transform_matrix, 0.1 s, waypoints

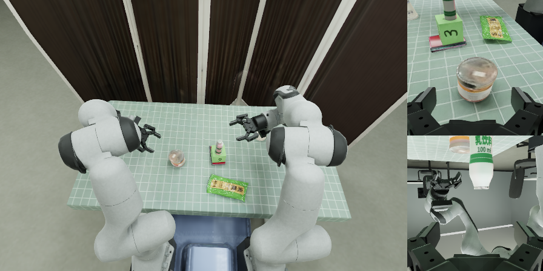R 499 -99 238, -35 93 -14, -94 -35 0, 85. L 471 290 130, -21 -84 -50, -97 24 1, 85. Camera -126 46 1135, 55 0 -83, 4 -100 2
right matrix: 0.047 -0.937 -0.346 0.499 -0.132 -0.349 0.928 -0.099 -0.990 0.003 -0.140 0.238; gripper: 0.085
left matrix: -0.113 -0.971 -0.210 0.471 -0.485 0.238 -0.842 0.290 0.867 0.007 -0.498 0.130; gripper: 0.085

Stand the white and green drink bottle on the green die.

done
